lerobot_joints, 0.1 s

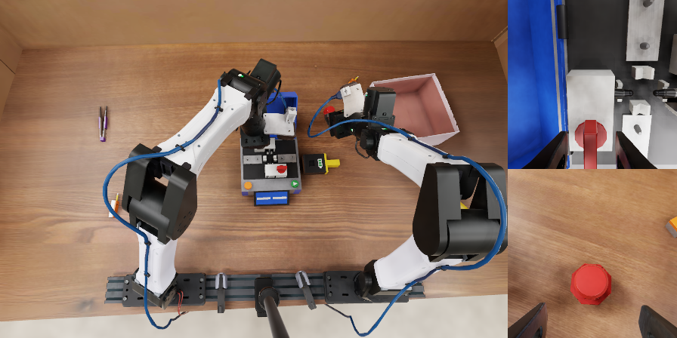R joints 0 107 56 4 -12 -14, 458 -217 59, 66 21 -72, 30 -95 0, 60. L joints -31 123 104 -66 8 58, 364 9 95, 0 -18 -98, -100 -2 0, 32. Camera 63 31 787, 31 -1 -95, -1 -100 0
{"right_j1.pos": -0.1, "right_j2.pos": 106.8, "right_j3.pos": 55.8, "right_j4.pos": 3.6, "right_j5.pos": -12.4, "right_j6.pos": -13.6, "right_grip.pos": 63, "left_j1.pos": -30.9, "left_j2.pos": 123.2, "left_j3.pos": 104.0, "left_j4.pos": -65.8, "left_j5.pos": 8.3, "left_j6.pos": 58.2, "left_grip.pos": 33}

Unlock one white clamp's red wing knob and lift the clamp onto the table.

{"right_j1.pos": -0.1, "right_j2.pos": 106.8, "right_j3.pos": 55.8, "right_j4.pos": 3.6, "right_j5.pos": -12.4, "right_j6.pos": -13.6, "right_grip.pos": 63, "left_j1.pos": -30.9, "left_j2.pos": 123.2, "left_j3.pos": 104.0, "left_j4.pos": -65.8, "left_j5.pos": 8.3, "left_j6.pos": 58.2, "left_grip.pos": 29}
